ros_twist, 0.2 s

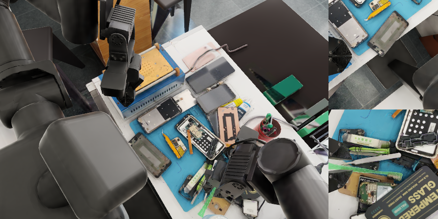R 285 -155 55, -15 -7 -99, 49 -87 -1, 18. L 198 185 167, -20 -15 -97, -79 61 7, 0. Camera 136 -122 791, 21 33 -92, 85 -53 0

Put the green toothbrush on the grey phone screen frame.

right_twist: {linear: {x: 0.000, y: -0.017, z: -0.002}, angular: {x: -0.03, y: 0.04, z: -0.09}}
right_gripper: {position: 0.018}
left_twist: {linear: {x: 0.002, y: 0.015, z: 0.007}, angular: {x: 0.00, y: 0.00, z: 0.00}}
left_gripper: {position: 0.000}
